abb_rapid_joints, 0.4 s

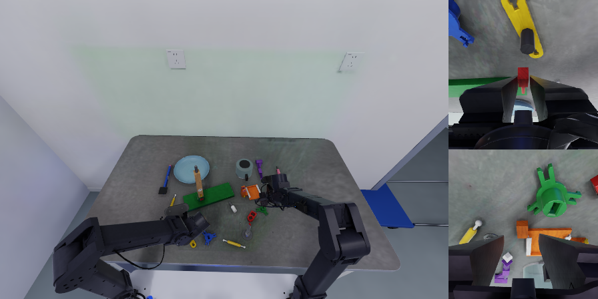R joints 7 101 54 -13 0 -8, 393 -239 43, 47 14 -87, -27 96 1, 40. L joints -53 89 45 -29 -34 -63, 253 126 55, 56 15 -81, -27 96 0, 13. Camera -75 -39 849, 70 1 -71, 2 -100 0
T_ROB_R: MoveAbsJ [7.3,100.6,53.7,-13.4,-0.2,-8.0], vmax, fine, tool0;
T_ROB_R: g_MoveTo 40.1;
T_ROB_L: MoveAbsJ [-53.2,88.5,44.5,-28.9,-34.2,-63.5], vmax, fine, tool0;
T_ROB_L: g_MoveTo 13.4;

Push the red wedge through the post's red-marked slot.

T_ROB_R: g_MoveTo 39.3;
T_ROB_L: MoveAbsJ [-56.2,102.4,59.6,-34.8,-38.8,-71.9], vmax, fine, tool0;
T_ROB_L: g_MoveTo 0.0;
